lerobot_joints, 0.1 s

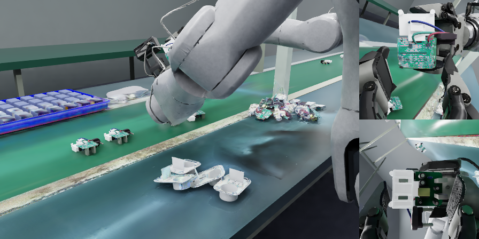R joints -39 -87 82 -57 -5 41 72, 565 -2 245, 21 91 -35, -53 -19 -83, 75. L joints 50 -69 -31 -60 23 -36 30, 536 20 227, 63 -72 30, -72 -40 56, 61. Camera -154 734 355, 65 -69 -31, -73 -69 0
{"right_j1.pos": -38.9, "right_j2.pos": -87.0, "right_j3.pos": 81.8, "right_j4.pos": -56.7, "right_j5.pos": -4.7, "right_j6.pos": 41.4, "right_j7.pos": 71.8, "right_grip.pos": 62, "left_j1.pos": 49.9, "left_j2.pos": -68.5, "left_j3.pos": -30.6, "left_j4.pos": -60.3, "left_j5.pos": 23.3, "left_j6.pos": -35.6, "left_j7.pos": 30.0, "left_grip.pos": 50}

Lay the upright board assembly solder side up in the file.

{"right_j1.pos": -38.9, "right_j2.pos": -87.0, "right_j3.pos": 81.8, "right_j4.pos": -56.7, "right_j5.pos": -4.7, "right_j6.pos": 41.4, "right_j7.pos": 71.8, "right_grip.pos": 47, "left_j1.pos": 49.7, "left_j2.pos": -69.1, "left_j3.pos": -30.5, "left_j4.pos": -59.9, "left_j5.pos": 23.4, "left_j6.pos": -35.5, "left_j7.pos": 29.9, "left_grip.pos": 24}
